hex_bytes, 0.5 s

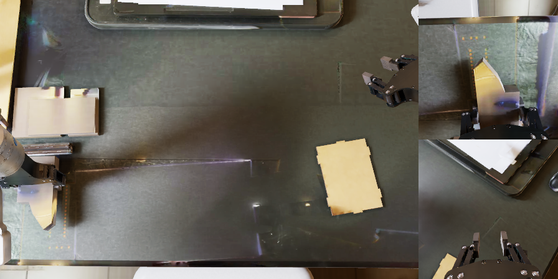R 246 712 300, -46 70 54, 77 1 64, 32. L -297 817 151, 0 100 -8, -100 0 -4, 58. Camera 856, -2 96 27, 100 2 0

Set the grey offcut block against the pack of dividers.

8008008008008008008B27CB7F887E8008008006FF
